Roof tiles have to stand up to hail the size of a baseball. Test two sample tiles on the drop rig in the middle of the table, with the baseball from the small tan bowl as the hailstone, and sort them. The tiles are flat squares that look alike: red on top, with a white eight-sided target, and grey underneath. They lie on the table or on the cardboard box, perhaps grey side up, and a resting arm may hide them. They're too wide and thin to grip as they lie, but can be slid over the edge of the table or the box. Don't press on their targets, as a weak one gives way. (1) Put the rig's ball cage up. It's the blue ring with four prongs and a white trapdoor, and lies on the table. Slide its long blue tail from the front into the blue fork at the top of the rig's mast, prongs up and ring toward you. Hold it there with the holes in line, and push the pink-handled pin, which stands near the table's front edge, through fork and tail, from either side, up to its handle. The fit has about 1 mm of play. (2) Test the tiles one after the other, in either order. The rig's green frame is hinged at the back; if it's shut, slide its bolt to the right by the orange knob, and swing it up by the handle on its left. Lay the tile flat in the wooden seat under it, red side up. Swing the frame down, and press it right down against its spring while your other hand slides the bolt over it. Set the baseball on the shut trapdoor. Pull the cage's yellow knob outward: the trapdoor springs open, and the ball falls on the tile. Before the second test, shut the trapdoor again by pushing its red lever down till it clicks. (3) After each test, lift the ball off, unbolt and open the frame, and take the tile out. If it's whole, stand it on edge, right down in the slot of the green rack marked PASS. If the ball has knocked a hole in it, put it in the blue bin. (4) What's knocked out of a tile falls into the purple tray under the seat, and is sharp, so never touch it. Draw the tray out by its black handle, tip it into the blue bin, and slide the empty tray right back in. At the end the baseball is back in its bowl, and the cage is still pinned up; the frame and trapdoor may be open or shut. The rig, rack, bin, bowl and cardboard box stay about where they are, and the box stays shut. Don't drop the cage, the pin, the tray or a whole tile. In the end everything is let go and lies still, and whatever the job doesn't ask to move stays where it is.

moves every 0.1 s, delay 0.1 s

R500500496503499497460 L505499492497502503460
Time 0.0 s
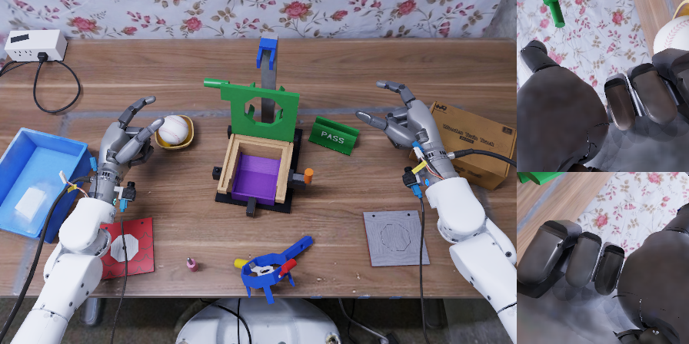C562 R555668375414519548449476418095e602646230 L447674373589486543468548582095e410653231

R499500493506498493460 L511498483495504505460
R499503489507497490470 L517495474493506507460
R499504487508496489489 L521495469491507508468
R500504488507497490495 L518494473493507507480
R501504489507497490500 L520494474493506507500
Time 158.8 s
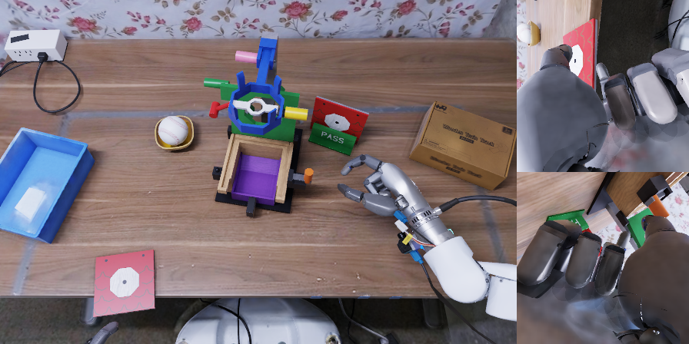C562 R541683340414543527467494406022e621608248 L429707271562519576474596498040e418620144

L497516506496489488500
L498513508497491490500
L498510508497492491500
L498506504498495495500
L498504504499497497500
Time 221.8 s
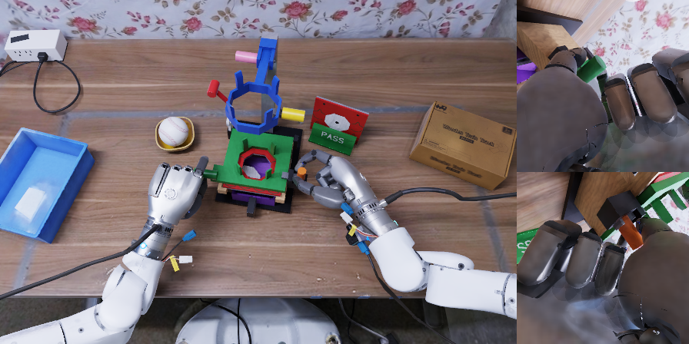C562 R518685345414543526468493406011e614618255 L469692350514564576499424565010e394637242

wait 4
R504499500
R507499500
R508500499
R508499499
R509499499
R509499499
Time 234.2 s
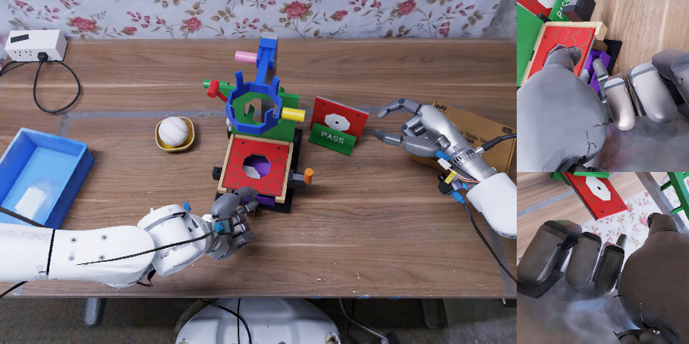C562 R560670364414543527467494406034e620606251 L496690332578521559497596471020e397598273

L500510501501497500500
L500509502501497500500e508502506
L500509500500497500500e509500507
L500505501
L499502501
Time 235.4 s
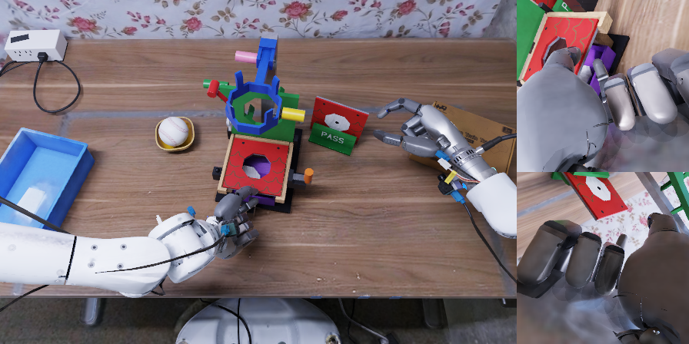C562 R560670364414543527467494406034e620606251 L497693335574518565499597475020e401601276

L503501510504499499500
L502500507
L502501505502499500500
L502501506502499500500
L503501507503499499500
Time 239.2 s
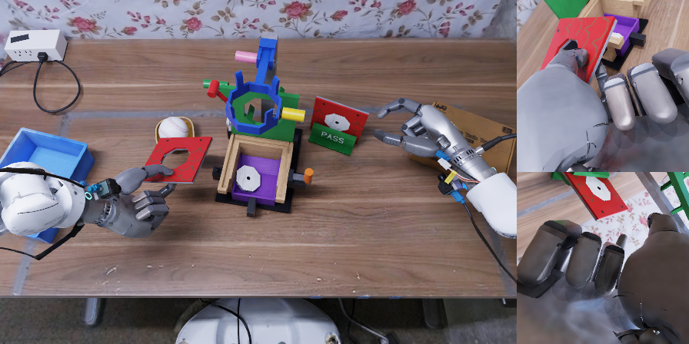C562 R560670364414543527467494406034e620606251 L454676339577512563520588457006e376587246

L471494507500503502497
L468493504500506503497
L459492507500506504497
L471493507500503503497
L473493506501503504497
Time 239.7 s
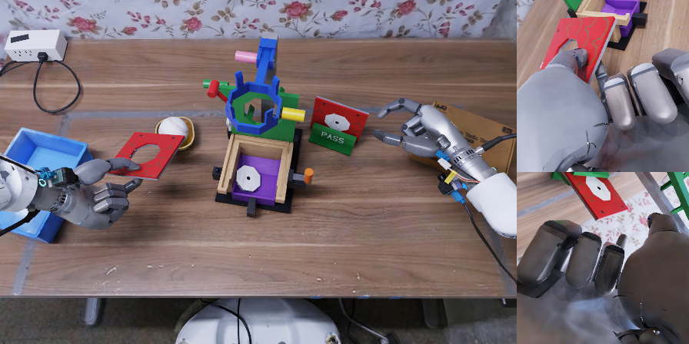C562 R560670364414543527467494406034e620606251 L439674341581516556514588455006e376585245

L469492503501505506497
L461491505501505508497
L473492506501503505497
L474493505501502505497
L469494503500503507497e502488504
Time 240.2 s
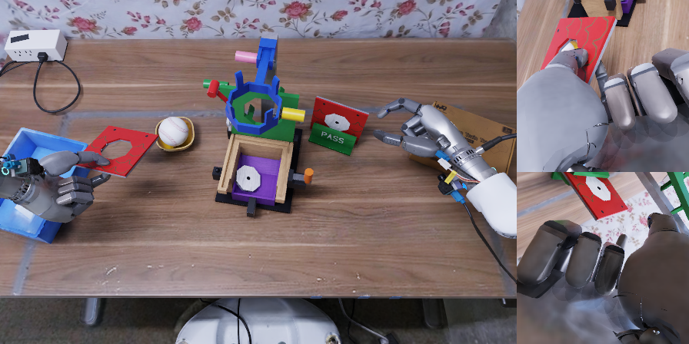C562 R560670364414543527467494406034e620606251 L425672342583524550501589455006e376583246

L462493505501503509497e503487506
L474493504501502507497
L474497502500501506497
L469499502499501507497
L461499504499500509497
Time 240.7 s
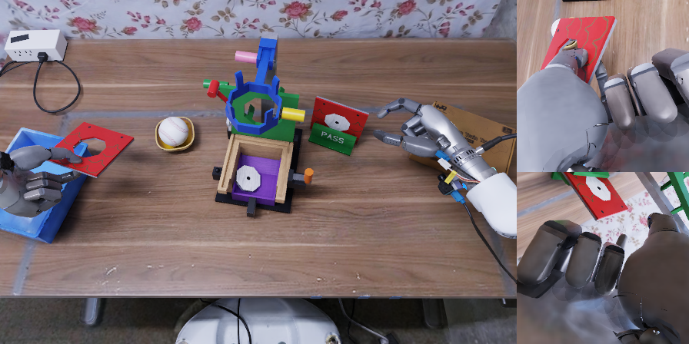C562 R560670364414543527467494406034e620606251 L410671343582534546488589455006e377579248

L475496505500500506497
L476498505500500505497
L470502504499500506497
L463505505498499507497
L476503503499499504497
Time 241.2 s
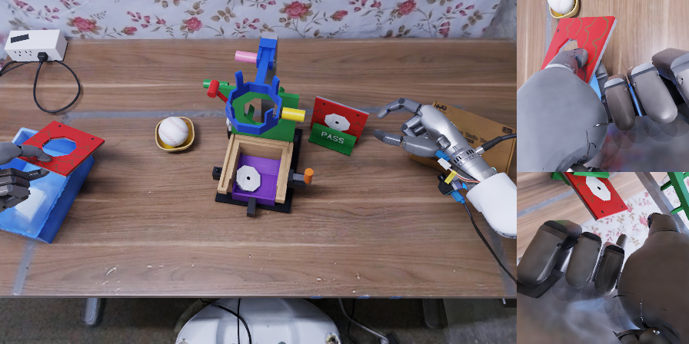C562 R560670364414543527467494406034e620606251 L395672344577545545477586454006e379578252

L476505504499499504497e507494513
L472507503498499505497e510495518
L467508503497498506497
L473507502497498504497
L486505501498499502497
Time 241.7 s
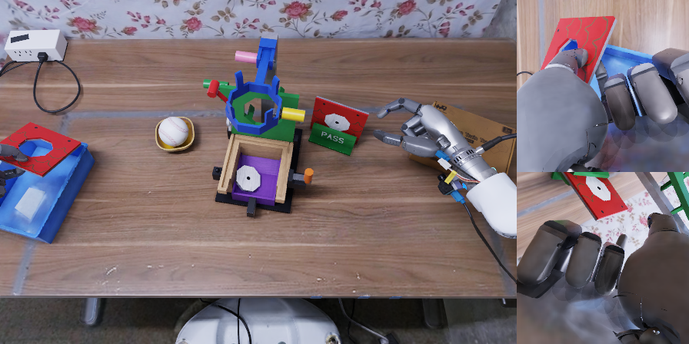C562 R560670364414543527467494406034e620606251 L382675346573552544471582451006e383577258

L490507501499499502497
L491508501499500502497
L490509501
L493507501499499501497
L494506501
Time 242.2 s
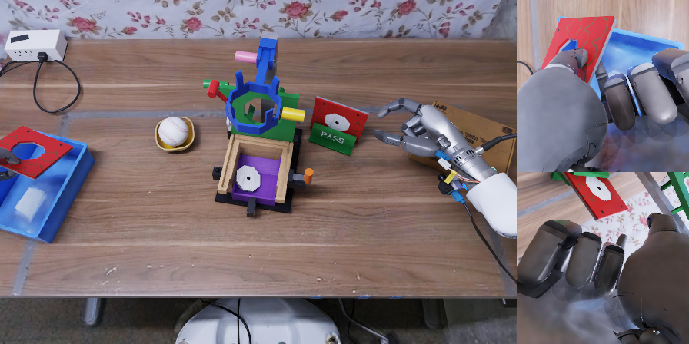C562 R560670364414543527467494406034e620606251 L376678347571556544468580449006e386579263

L495505501499499501497e508500510
L494505501e508500510
L492505500499500502497
L492505499
L497503500
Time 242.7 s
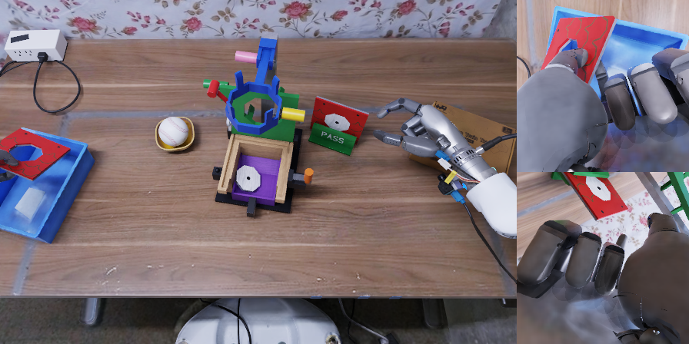C562 R560670364414543527467494406034e620606251 L374681347570557543468579448006e388579266

hold
hold
hold
hold
L500506501499501501497
L499513503499502503497
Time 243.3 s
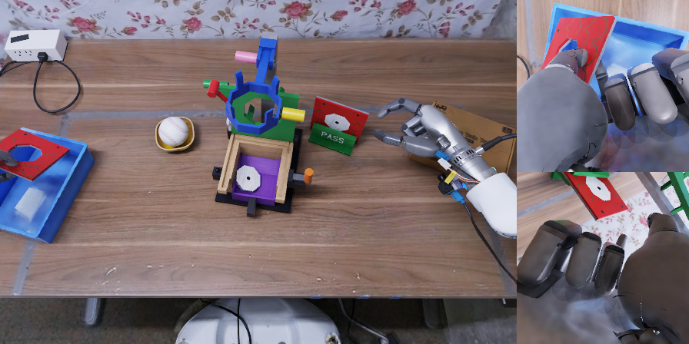C562 R560670364414543527467494406034e620606251 L373682347569558543467579448006e389580267

L500522502
L499525501
L499523499
L499519500
L500515500
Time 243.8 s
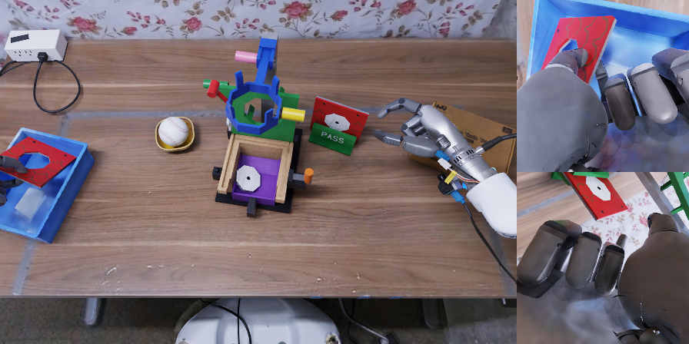C562 R560670364414543527467494406034e620606251 L373691348569560542464577448006e392586270

L500512500
L500509501
L500506502
L500505501
L500506501
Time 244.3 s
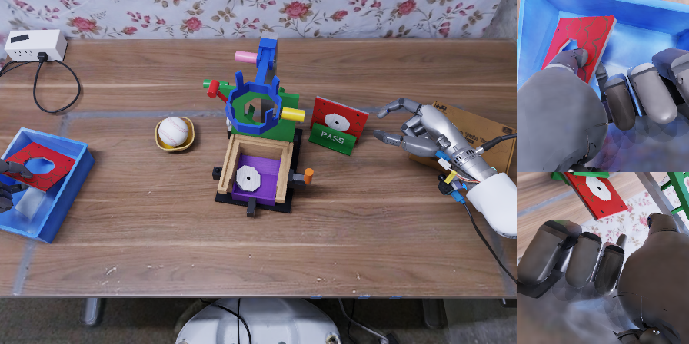C562 R560670364414543527467494406034e620606251 L373696348569560541464577448006e394590272

L500507501
L500507501
L500504501
hold
hold
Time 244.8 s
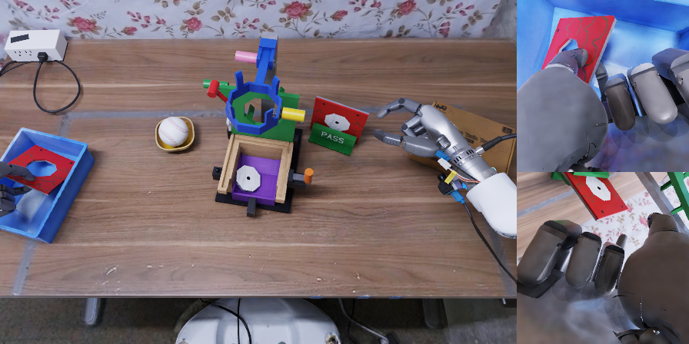C562 R560670364414543527467494406034e620606251 L373699348569560541464577447006e395592272

hold
L500499501500501500529
L500500501500501500529
L500500500500500500519
hold
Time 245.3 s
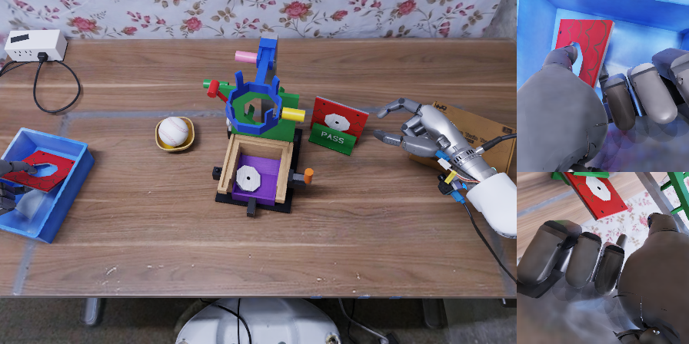C562 R560670364414543527467494406034e620606251 L373699348569560541464578448029e395592273

hold
hold
hold
L497495492
L495490483
L496482480502504501500
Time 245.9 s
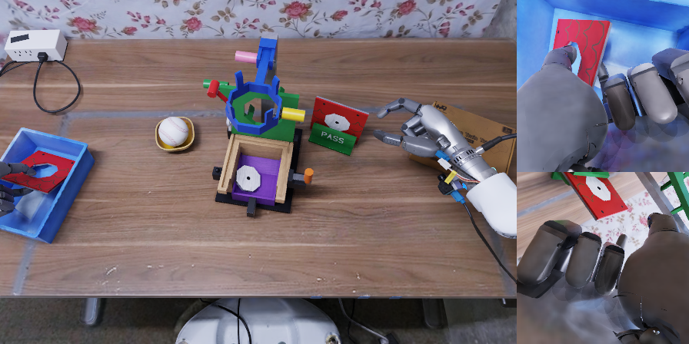C562 R560670364414543527467494406034e620606251 L372698346569560541464577448030e392590270

L501476484505508502500
L507483495508513504500
L511493503509516505500
L515499505509517505500
L514499505509517505500
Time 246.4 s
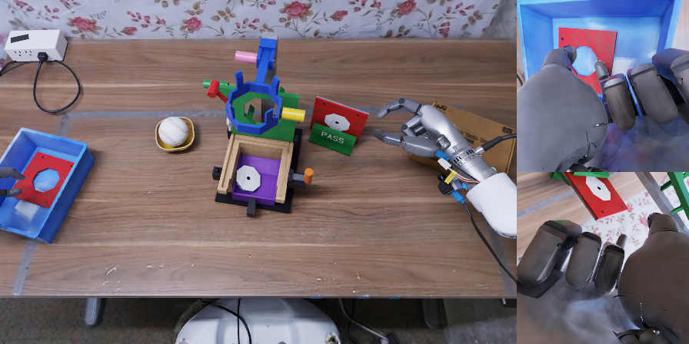C562 R560670364414543527467494406034e620606251 L372691342571562534449578465030e381580256

L514499504509517505500
L515499504509517505500
L516499503509516505500
L516499503509516506500
L516499503509516506500
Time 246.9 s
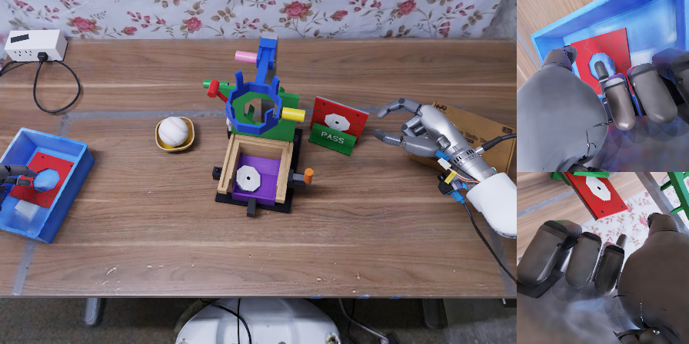C562 R560670364414543527467494406034e620606251 L377691345572566523434575495030e378580249

L517499503509516505500
L518499503509516505500e498495494
L518499502509516506500e499494496
L516500500509517507500
L516500500509516507500
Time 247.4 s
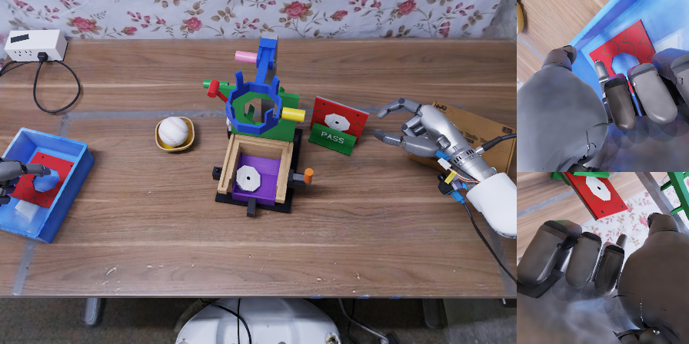C562 R560670364414543527467494406034e620606251 L384689348569571514429564528030e376579245

L518500500509515507500
L519499501509516507500
L520500500509516506500
L519500499509515506500
L520502497509515507500
